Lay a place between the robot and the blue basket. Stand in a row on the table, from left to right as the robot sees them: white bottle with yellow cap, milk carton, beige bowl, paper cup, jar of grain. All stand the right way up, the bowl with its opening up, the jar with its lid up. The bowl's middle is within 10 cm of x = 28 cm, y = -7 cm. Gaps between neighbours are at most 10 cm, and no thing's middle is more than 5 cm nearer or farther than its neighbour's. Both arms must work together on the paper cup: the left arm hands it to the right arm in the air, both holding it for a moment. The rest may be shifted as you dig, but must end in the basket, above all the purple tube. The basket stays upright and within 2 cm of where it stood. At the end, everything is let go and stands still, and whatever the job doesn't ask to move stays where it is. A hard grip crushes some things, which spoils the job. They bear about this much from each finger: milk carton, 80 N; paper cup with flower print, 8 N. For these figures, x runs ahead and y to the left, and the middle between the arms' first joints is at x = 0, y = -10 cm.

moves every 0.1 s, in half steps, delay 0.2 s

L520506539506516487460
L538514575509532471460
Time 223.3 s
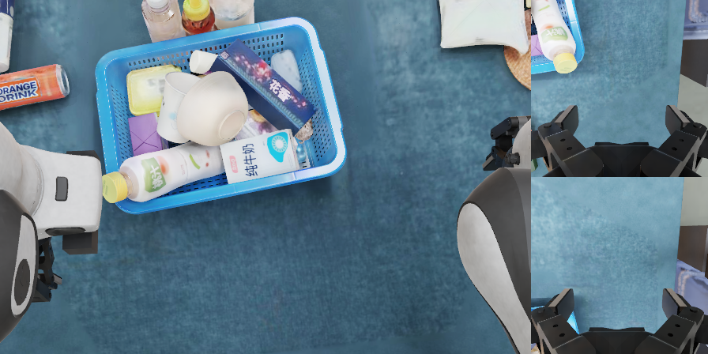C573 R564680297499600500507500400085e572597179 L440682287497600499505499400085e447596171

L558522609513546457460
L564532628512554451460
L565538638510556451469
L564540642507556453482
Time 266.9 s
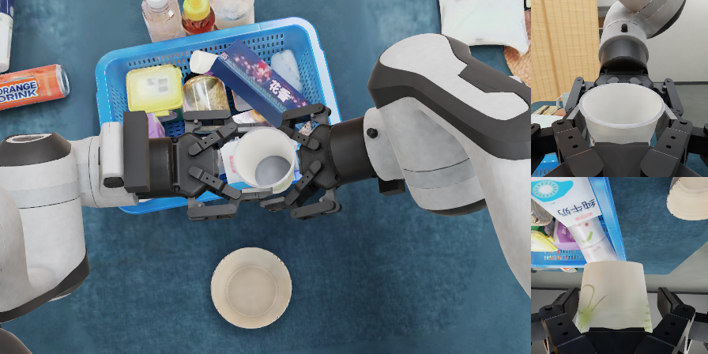C573 R496706315415553495508503400076e565590234 L500694316600501507507500400069e441596242

R497518508501500494500
R497518508501500494500
R497518508501500494500
R497518508501500494500
R497516508501500494500
R497512506
R500506504
R502502504
R502498502
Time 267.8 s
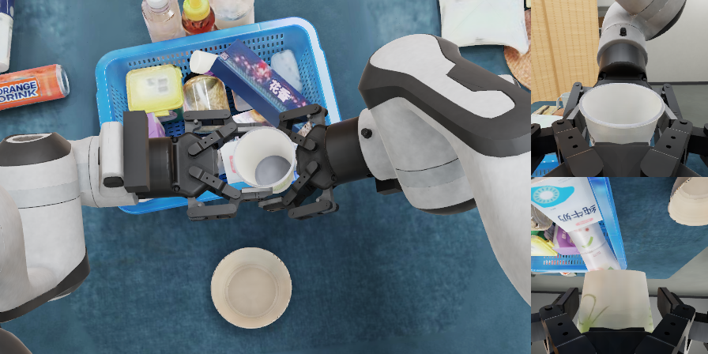C573 R496708315417555495509503400076e564590235 L500694316600501507507500400069e441596242

R502498502
R502498502
R504498502
R504498502
R504498502
R502498502
R502498502
hold
R504496502
R506494503
R506494503
R506496503
R506496501500502500481
R506496501500502500481
R506496501500502500482
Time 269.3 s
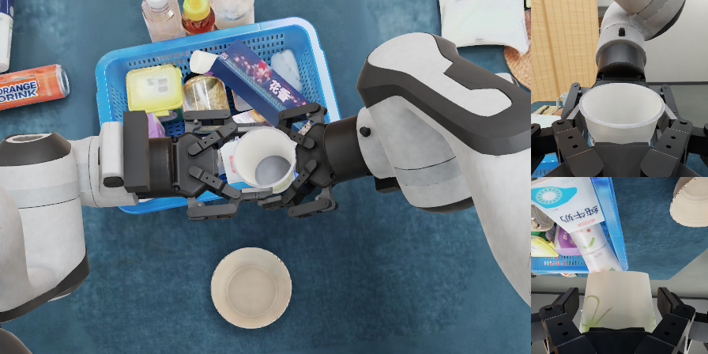C573 R496708316417555495508504400075e563590235 L500694316600501507507500400069e441596242

R506496499
R506496499
R504496498
R504496498
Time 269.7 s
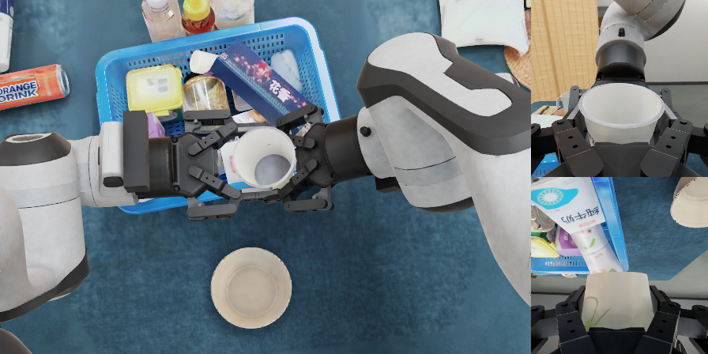C573 R496708316417556495508504400057e563590235 L500694316600501507507500400069e441596242

R504496498
R504496498
R504496498
R504496498
R504496498
R504496498
R504500498
R504504498
R502504496
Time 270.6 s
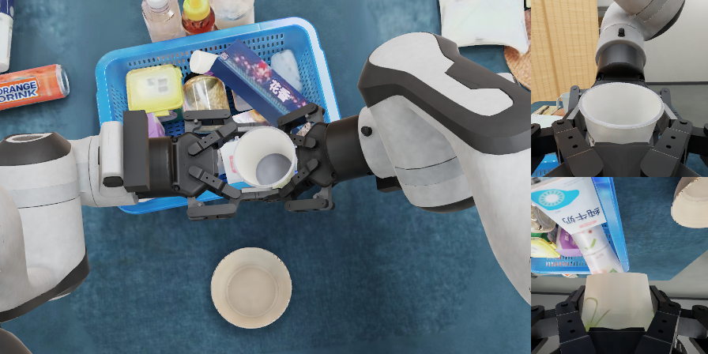C573 R496708316417556496508504400057e564590235 L500694316600501507507500400069e441596242

R502504496
R502504496
R500502496
R500502496
R500502496
R500502496
R500502496
R500502496
R500502496
R500502496 L498500500500500500516
R500502496 L498500500500500500516
L498500500500500500514
hold
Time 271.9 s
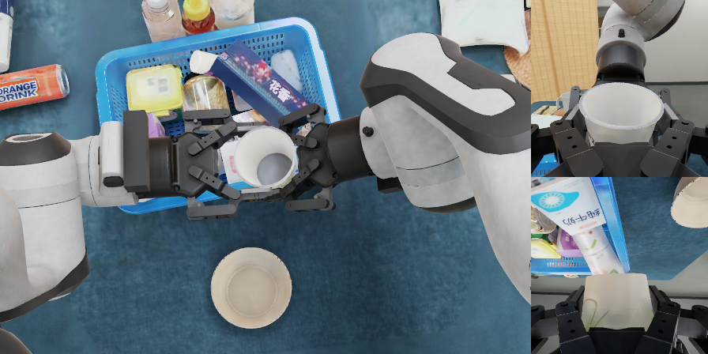C573 R497709316417555496507503400057e564590235 L500694316600501507507500400083e441596242

hold
R498496502
R498496502
R498496502
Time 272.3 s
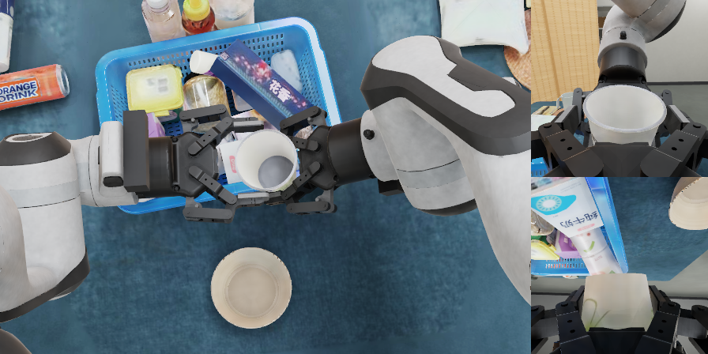C573 R497709316417555496508504400057e564590235 L500694316600501507507500400085e441596241

R498496502
R498496502
R498496502
R498496502
R498496502
R498496502 L454494497
L408486493
R543500493 L380486496497494512500
R588502486498498502500 L369488503493486525500
R611506444496492504500 L397494506490482537500
R622506401493488505500 L427500506487482545500
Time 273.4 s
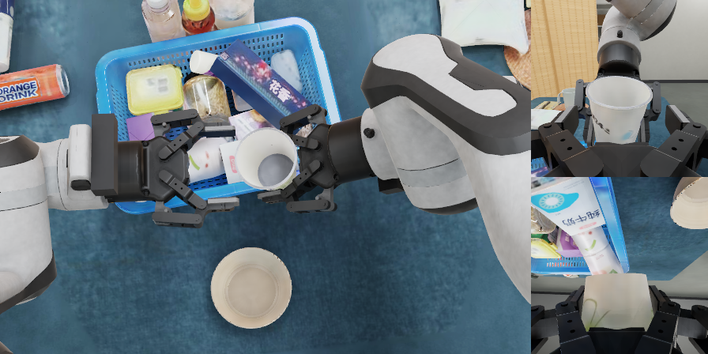C573 R499709316417556497507504400057e565590235 L485694314600505508508498400085e439595238

R610510366493484509500 L454504501486482549500
R594512346491484509500 L464508498486482549500
R576536348493484509500 L466512498486480549500
R565560358493484509500 L466516498484480551500
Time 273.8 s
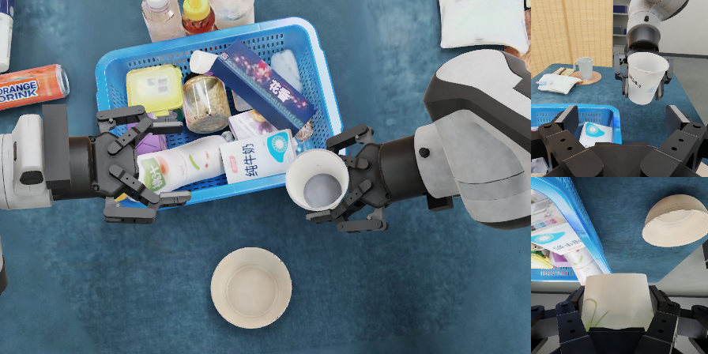C573 R516712304416553491512502401057e570589231 L474695316595528515518493402085e439591227

R543594392493486507500 L466516498484482551500
R527622423494488503500 L466516500484482551500
R513634453494492501500 L466514502486482549500
R503642476492494501500 L466516502486482549500
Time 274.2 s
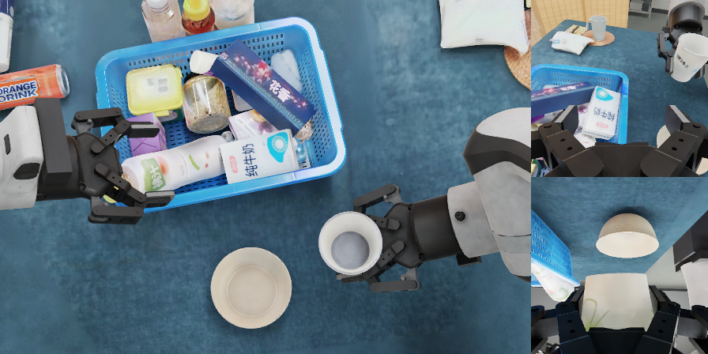C573 R523720288415550487517502401057e572590232 L467697316583552520529490405085e442588215

R500636486492494499500 L466516502486482549500
R495624493492494499500 L464516502486482549500
R496604500492494499500 L464516502486482549500
R496586504494496501500 L464514502486482549500
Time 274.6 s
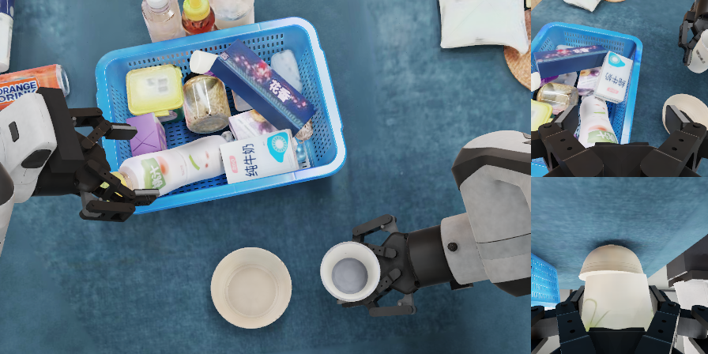C573 R523737284415551486517502402057e565595247 L460699316565573521540491409085e445588208

R498572504496496502500 L464514502489482547500
R500564504 L464516502489482543500
R502558502 L466518502489484539500
R502552502 L468522500492486535500
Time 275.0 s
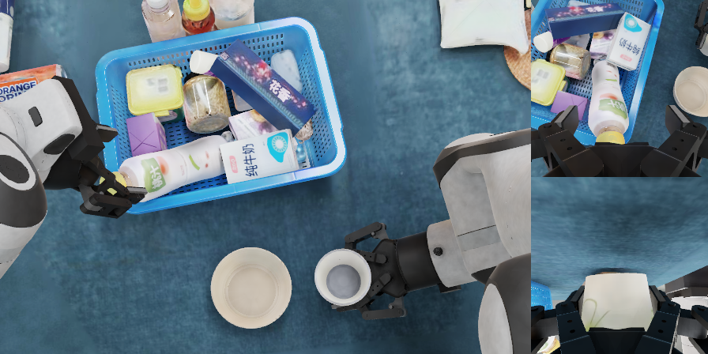C573 R522747284416551484519500402057e559601259 L454702316544588519549494413085e447588204

R504542502 L476534501495490528500
R504530502 L484544502496492520500
R502522500 L492548503499496512500
R502516500 L497550506499498508500
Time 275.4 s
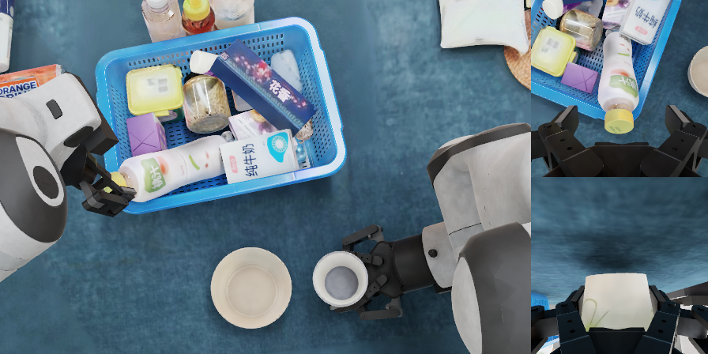C573 R523751284416551483520500402057e556605264 L449705316529594517555499417085e449588204

R502514500 L501540508
R502514500 L503530510
R502514500 L505522513
R502514500 L504516515
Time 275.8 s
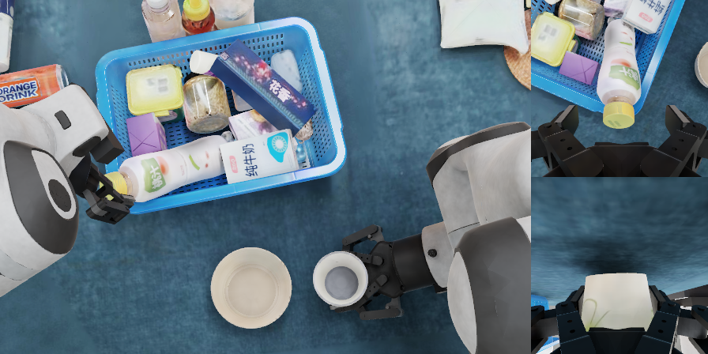C573 R523752284416551483520500402057e556606265 L448709315526595517556500417085e449588205

R502514500 L504514515
R502514500 L505514513
R502512498 L505514513
R500510498 L505514513
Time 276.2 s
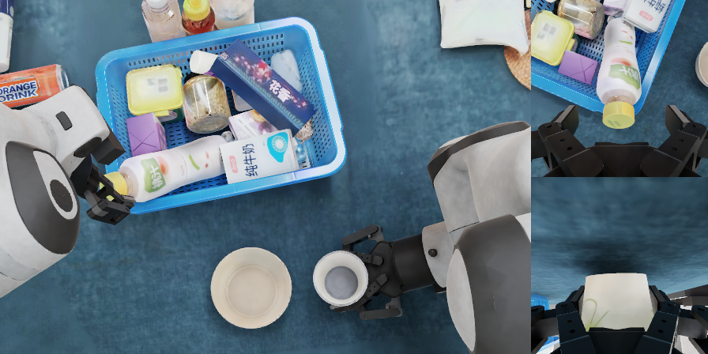C573 R523752285415550483519500402057e556606266 L448709315526595517556500417085e449588206

R500504500 L505514513
L505514513
L505514513
L503512510
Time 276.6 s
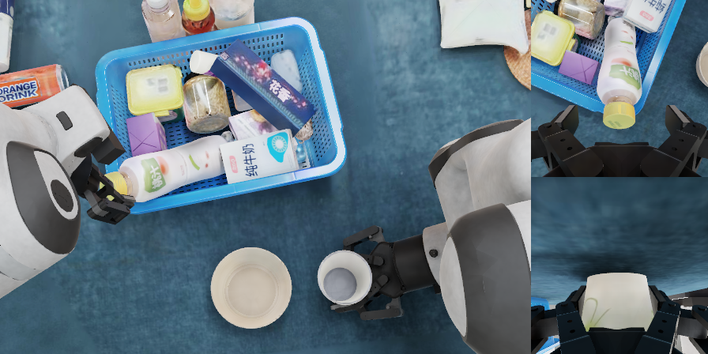C573 R523754285415550483519499402057e556608267 L449709315526595518556500417085e449588206

L503506508
L501500508
L501496508
L501496508
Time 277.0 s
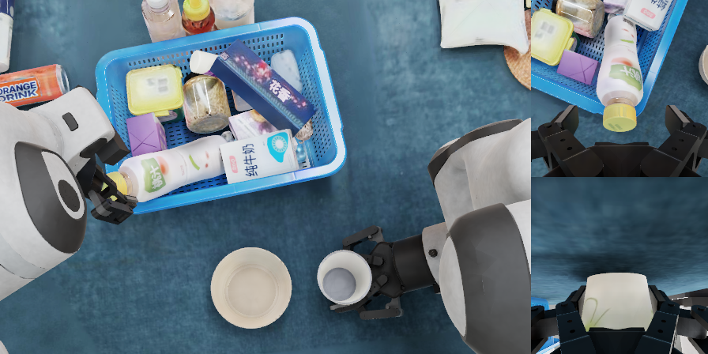C573 R523754285415549483520499402057e556608267 L449711315525595517556500417085e449588208

L501496508
L501496506
L502498504
L502498504
L502498504
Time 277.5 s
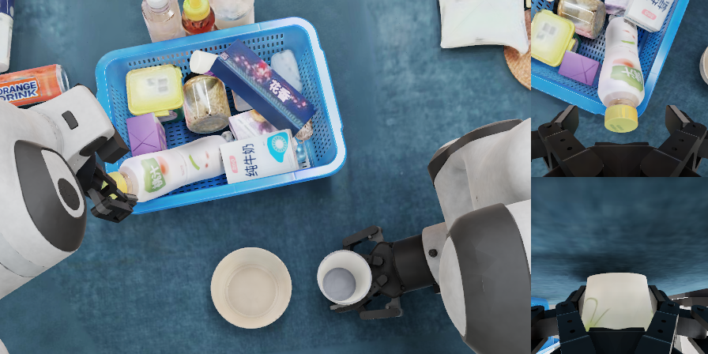C573 R523754285415549483520499402057e556608267 L449711316525595518556501417085e449588208

L502498504
L502498504
L502500504
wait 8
R498498496
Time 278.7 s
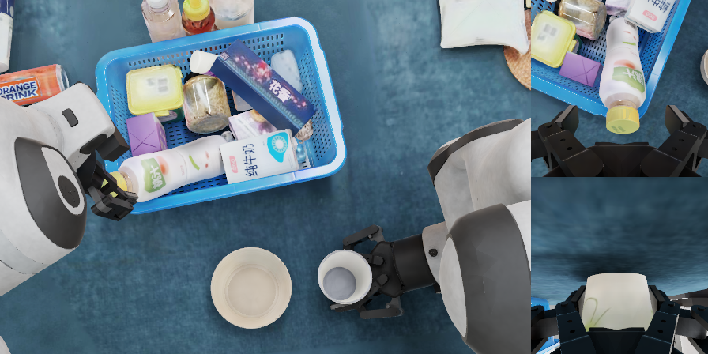C573 R523754285415550483520499402057e556608267 L449711317525595517556500417085e449588209

R498498496
R498498496
R498498496
R500498496
R500498496498502500528 L508526503
R500498496498502500528 L515554508
R500498496498502500528 L521572512498500502500
R500498498498502500515 L524582515
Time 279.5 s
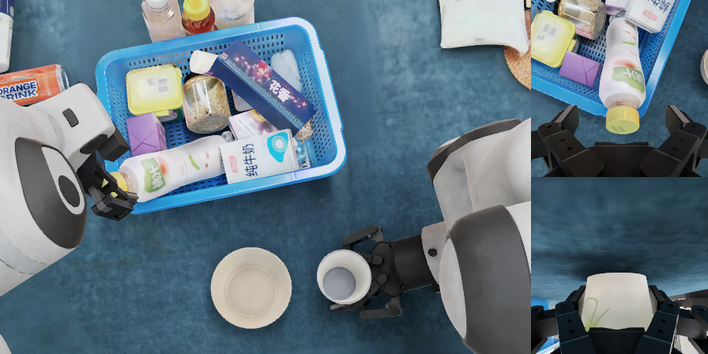C573 R523754285415550483520500402070e556608267 L449712317525595517556500417085e448588211

L524576515
L522564517
R526484505 L516546516
R551470510 L512534516
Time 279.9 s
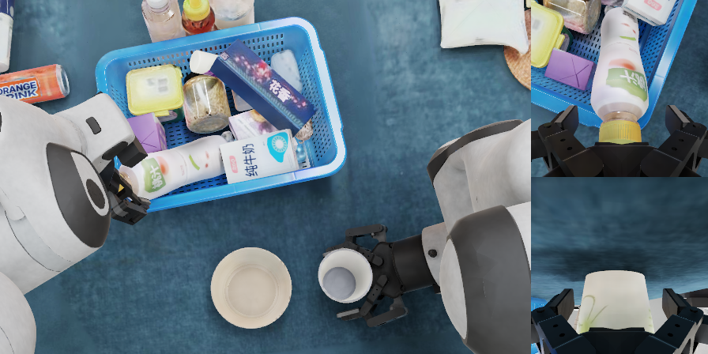C573 R523754284415550483520499402085e556607267 L452724318523596515556499417085e447589220

R575452515 L509518513
R593438517 L507508511
R593410517 L505500509
R585388512499502506500 L503498506506500497500
